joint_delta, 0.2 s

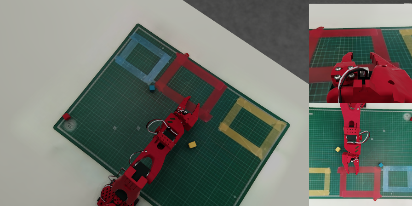R joints 2 30 14 -17 93, 349 -3 44, 89 -3 -45, -3 -100 1, 27. Camera 161 -4 749, 16 13 -98, 61 -79 0

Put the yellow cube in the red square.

R541278691621466508
